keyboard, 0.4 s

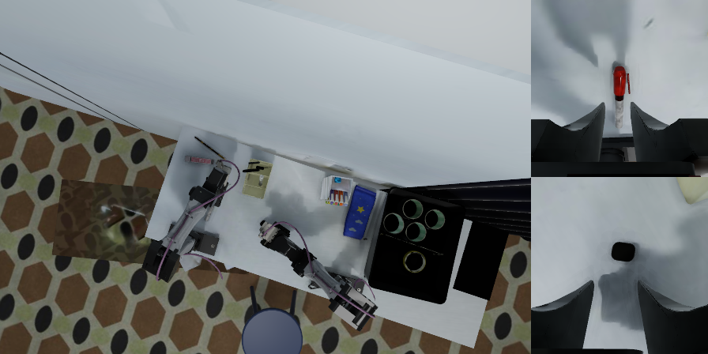R 10 1444 -136, -61 66 45, 59 0 81, 51. L -216 1413 4, 4 99 14, 93 2 -38, 29. Camera 1471, -1 100 6, 100 1 0

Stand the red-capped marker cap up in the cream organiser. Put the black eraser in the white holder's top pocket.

R> a13 f11 w10 e1 L> d3 f27 w11 k11 j5
